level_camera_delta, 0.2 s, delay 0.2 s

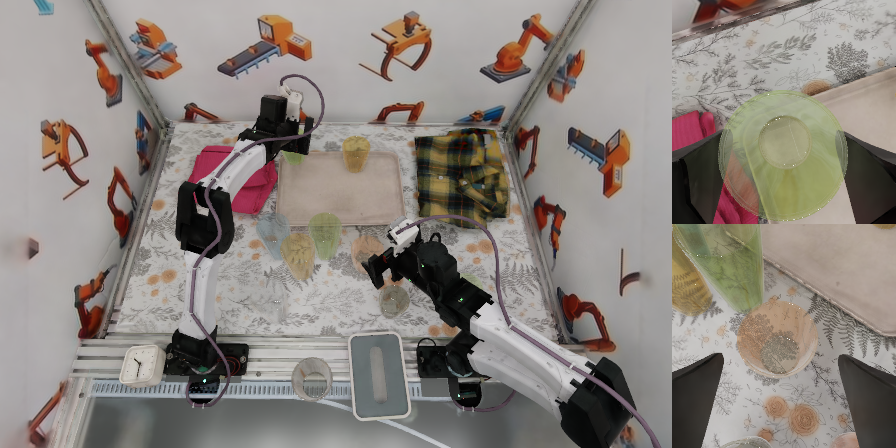R 111 810 365, -60 36 72, 77 0 64, 95. L -122 831 734, 24 60 77, 95 0 -30, 84. Camera 946, 0 88 48, 100 0 0

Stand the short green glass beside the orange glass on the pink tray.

R494520502492499494501 L497510497499500500459
